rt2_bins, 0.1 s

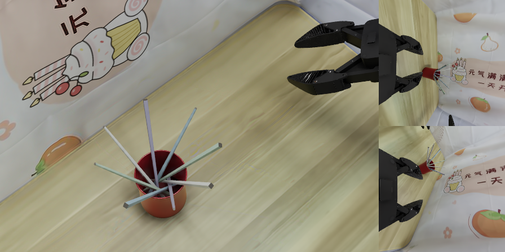R 363 -267 228, 76 42 -49, 43 -90 -9, 70. L 282 134 158, 86 -36 -36, -35 -93 8, 60. Camera 166 218 949, 30 -35 -89, -76 -65 0

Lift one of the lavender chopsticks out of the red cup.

0 126 138 127 131 124 135 62 131 117 133 125 121 122 89
